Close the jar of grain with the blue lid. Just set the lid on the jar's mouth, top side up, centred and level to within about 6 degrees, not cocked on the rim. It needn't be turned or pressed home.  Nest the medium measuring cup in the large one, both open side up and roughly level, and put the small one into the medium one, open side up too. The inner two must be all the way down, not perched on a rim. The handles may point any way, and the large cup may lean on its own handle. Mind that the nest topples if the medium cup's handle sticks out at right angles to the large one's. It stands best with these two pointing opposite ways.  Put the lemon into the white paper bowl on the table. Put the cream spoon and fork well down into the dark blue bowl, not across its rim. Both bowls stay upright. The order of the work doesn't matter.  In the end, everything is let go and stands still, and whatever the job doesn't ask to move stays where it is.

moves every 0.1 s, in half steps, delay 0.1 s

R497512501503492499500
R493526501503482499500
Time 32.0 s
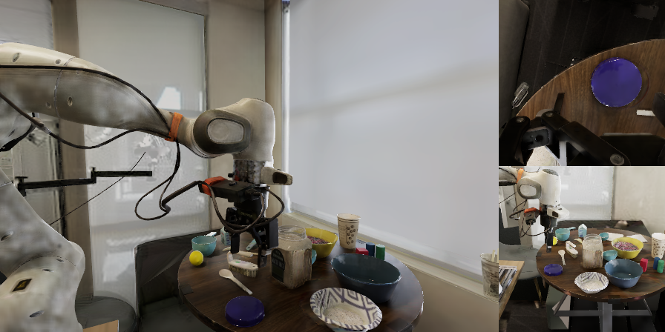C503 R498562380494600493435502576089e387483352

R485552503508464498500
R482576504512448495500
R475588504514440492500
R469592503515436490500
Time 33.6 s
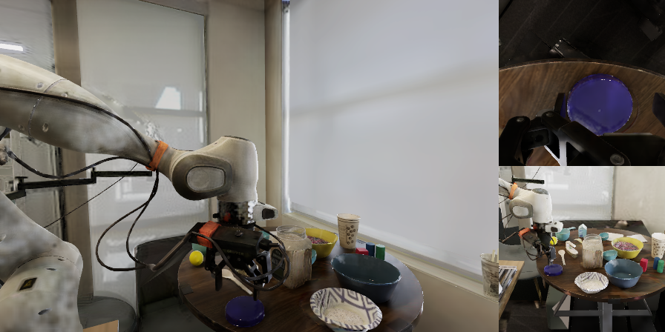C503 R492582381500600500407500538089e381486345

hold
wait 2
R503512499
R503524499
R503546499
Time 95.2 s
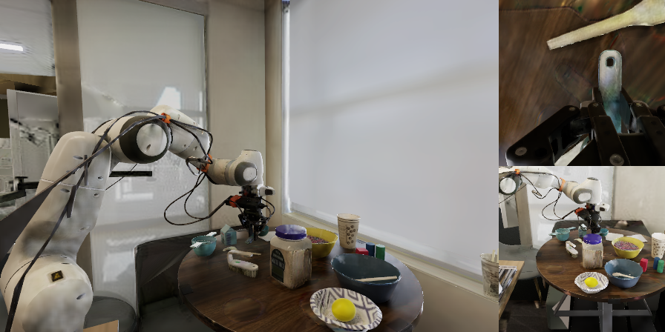C503 R504585490503600504418500557022e428493396

R482452499497508505490
R487474502495506504490
R491488504495506504490
R494496506496506503490
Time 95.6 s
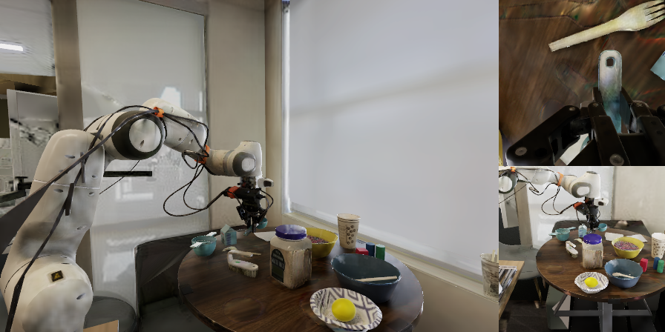C503 R502580489502600504418499558022e426491394

R498498508496506503490
R498498508496506503490
R498498508496506503490
R500498509497504501490
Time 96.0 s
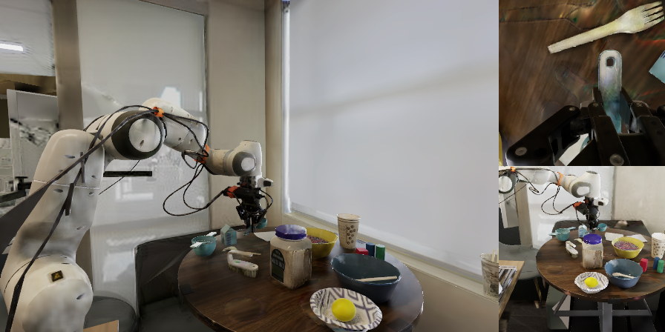C503 R501579488501600504419499558022e426491394

R501498510
R504502509
R505504507
R507506504
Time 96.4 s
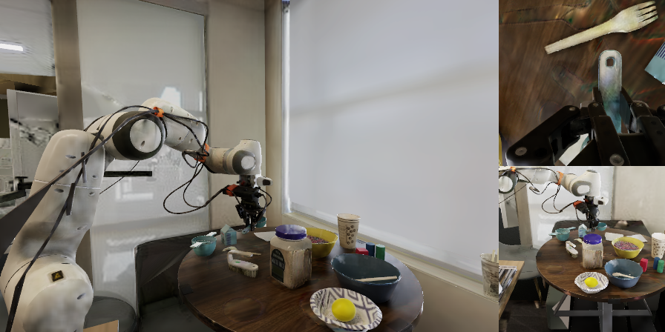C503 R501579489500600503420498560022e426491394

R506504501
R504502497
R502498496
R502496496
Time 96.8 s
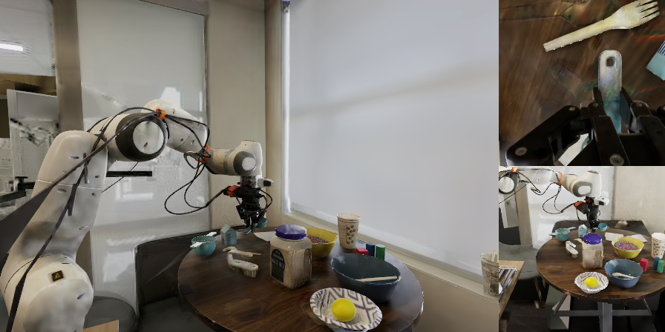C503 R501580490500600503420498560022e427492395

R502496496
R500498496
R501500494
R501500494
R501500494
R501500494
R489492492497504501490
R477484488496508503490
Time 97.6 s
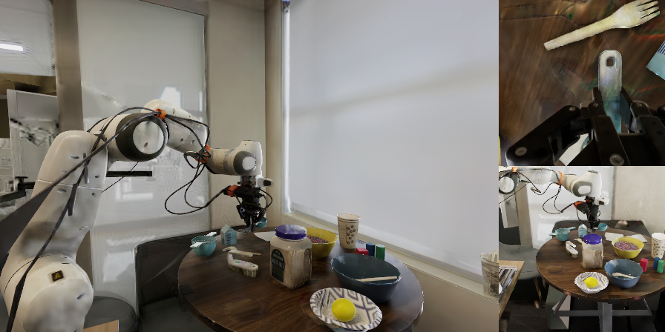C503 R502579490500600503420499560022e427492395

R453468481497516505490
R432454479496522507490
R396446469494532511490
R367444459492540514490
